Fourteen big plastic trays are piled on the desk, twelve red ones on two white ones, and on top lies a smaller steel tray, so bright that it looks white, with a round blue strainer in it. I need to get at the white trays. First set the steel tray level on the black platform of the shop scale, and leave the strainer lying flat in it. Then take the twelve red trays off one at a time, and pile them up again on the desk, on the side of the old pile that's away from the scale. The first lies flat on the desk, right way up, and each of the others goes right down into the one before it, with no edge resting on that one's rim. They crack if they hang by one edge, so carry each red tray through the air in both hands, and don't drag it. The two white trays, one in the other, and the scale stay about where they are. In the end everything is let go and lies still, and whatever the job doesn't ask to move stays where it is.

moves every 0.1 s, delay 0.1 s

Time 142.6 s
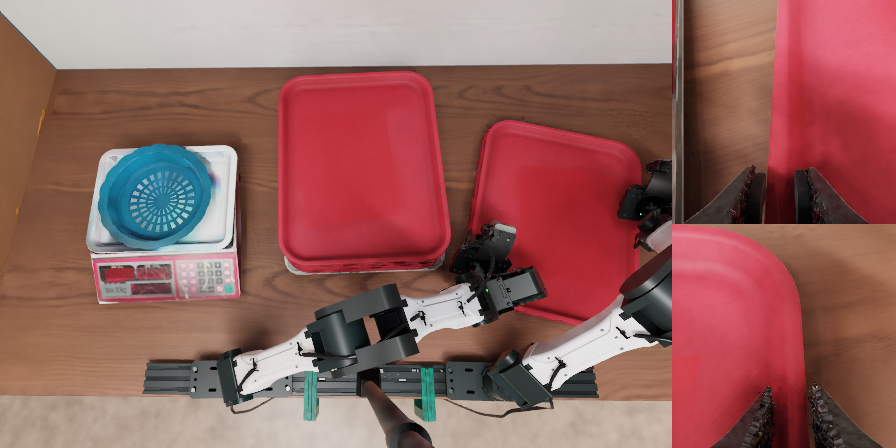C572 R660719337531564570595482474015 L568718315515554583595514473014

R495502501 L498507504502500503490
R495502501 L498507504502500503490
R495502500 L498506504501500504490
R495501501 L498506504501500503490
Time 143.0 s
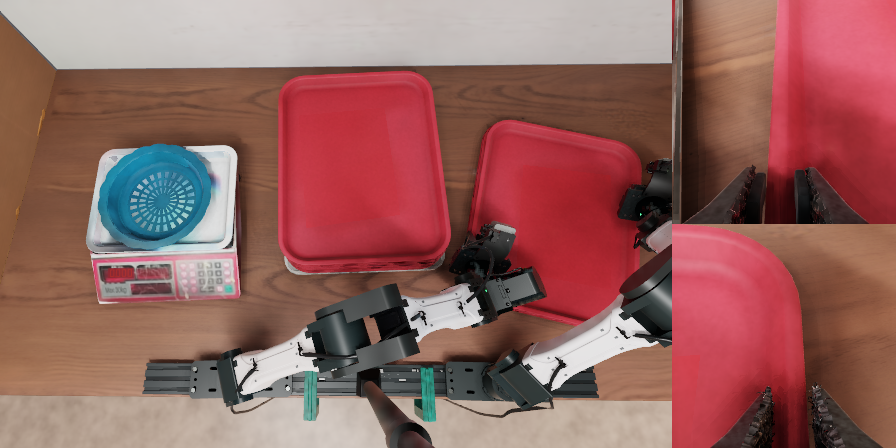C572 R660719337532564570595482474015 L568719315515554583595514473014

R495501501 L498506504501500503490
R496502502 L497507505501500503490
R496503503 L495508507501500503490
R496503503 L496507505501500503490
R496503502 L497506505501500503490
R496502503 L497506504500500503490
